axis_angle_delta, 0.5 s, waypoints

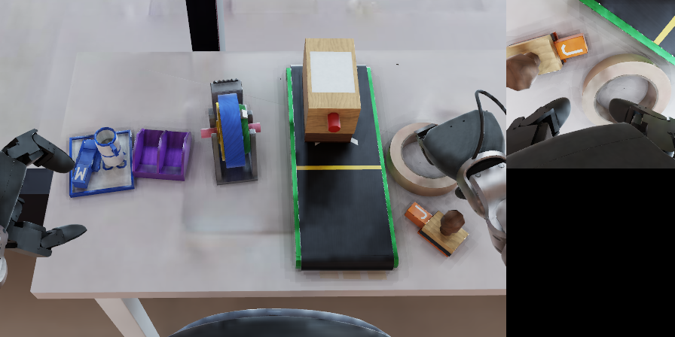R 367 -242 44, 15 -20 -97, 85 53 2, 40, tips -12 52 128, -14 101 126, -47 34 57. L 259 209 167, 33 -72 -61, 94 27 20, 59, tips 30 42 121, 32 111 127, 51 33 44. Camera -14 10 694, 51 1 -86, 3 -100 0

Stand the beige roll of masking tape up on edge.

right position: 0.1 -0.8 -3.0; rotation: -0.90 0.33 0.28 0.7; gripper: 3.7; thumb: 0.0 -0.1 0.0; index: 0.0 0.0 0.0
left rotation: 0.31 -0.28 -0.91 0.1; gripper: 6.4; thumb: 0.0 0.1 0.0; index: 0.0 -0.1 0.0
